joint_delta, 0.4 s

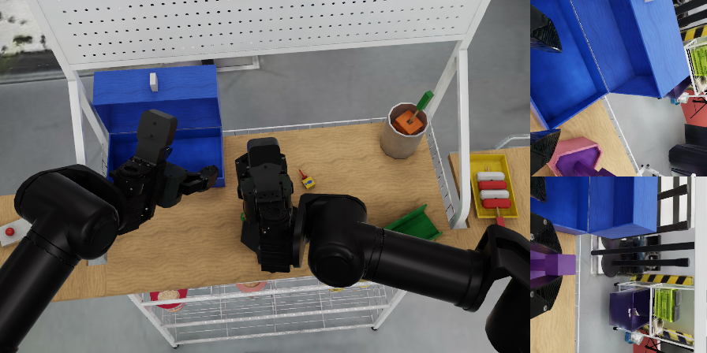R joints -60 -19 76 -93 -94 15 -73, 611 22 215, 83 1 -56, 1 -100 0, 24. L joints -60 43 -60 -89 78 52 15, 636 143 181, 62 -35 -71, -49 -87 0, 83. Camera 146 60 1100, 43 -5 -90, -11 -99 0

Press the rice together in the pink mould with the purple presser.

R491503497503473520486490 L500500500500500500500501
